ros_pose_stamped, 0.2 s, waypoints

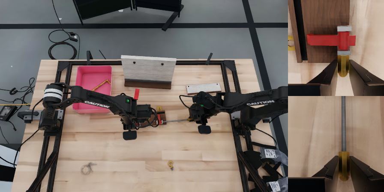R 29 -217 35, -4 50 -87, 100 8 -1, 13. L 5 81 35, 1 -5 -100, -100 -8 0, 13. Camera -305 10 1041, 41 0 -91, 0 -100 -1
right_pose: {position: {x: 0.0285, y: -0.2165, z: 0.0351}, orientation: {x: -0.656, y: -0.709, z: -0.173, w: 0.191}}
right_gripper: {position: 0.0129}
left_pose: {position: {x: 0.0047, y: 0.0812, z: 0.0350}, orientation: {x: 0.735, y: -0.677, z: 0.020, w: 0.016}}
left_gripper: {position: 0.0128}

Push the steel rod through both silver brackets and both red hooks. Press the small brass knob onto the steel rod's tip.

right_pose: {position: {x: 0.0284, y: -0.2057, z: 0.0361}, orientation: {x: -0.656, y: -0.710, z: -0.173, w: 0.187}}
right_gripper: {position: 0.0000}
left_pose: {position: {x: 0.0047, y: 0.0814, z: 0.0352}, orientation: {x: 0.738, y: -0.674, z: 0.018, w: 0.013}}
left_gripper: {position: 0.0000}
